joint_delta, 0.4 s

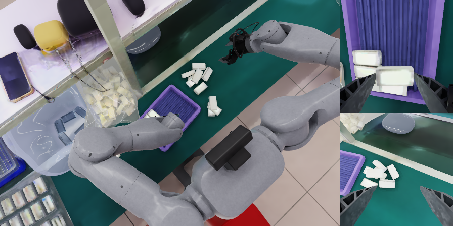R joints -43 17 15 -114 77 26 15, 347 -393 191, 49 22 -84, 39 -92 -1, 82. L joints -4 -74 46 -118 -107 40 39, 270 41 55, 21 0 -98, -96 -18 -21, 68. Camera 120 124 1089, 18 -15 -97, -64 -77 0

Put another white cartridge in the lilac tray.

L511487531519520475491490
